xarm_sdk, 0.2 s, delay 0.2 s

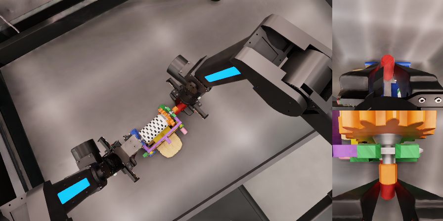R 398 -105 36, -3 28 -96, 99 11 1, 23. L 373 118 35, 6 -50 -86, 99 11 1, 23. Camera 298 22 767, 16 -11 -98, -58 -81 -1
right.set_servo_cartesian([398.0, -104.6, 35.7, 179.7, -16.2, 96.4])
right.set_gripper_position(231)
left.set_servo_cartesian([372.8, 118.4, 34.9, 179.5, 30.2, 96.2])
left.set_gripper_position(230)

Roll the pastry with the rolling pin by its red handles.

right.set_servo_cartesian([397.1, -104.5, 34.1, 180.1, -16.0, 95.8])
right.set_gripper_position(538)
left.set_servo_cartesian([371.9, 119.6, 33.4, 179.6, 30.1, 96.7])
left.set_gripper_position(539)
